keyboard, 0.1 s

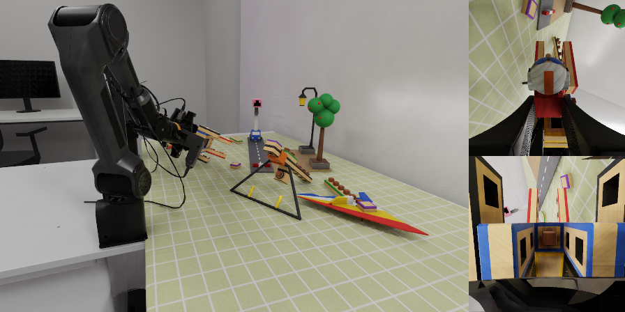R -127 182 826, 33 30 90, -39 91 -16, 31. L -160 190 890, 87 32 -37, 40 -90 16, 28. Camera 319, 0 28 96, 100 -1 0

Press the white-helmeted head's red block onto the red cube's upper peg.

R> x31 L> a1 x28
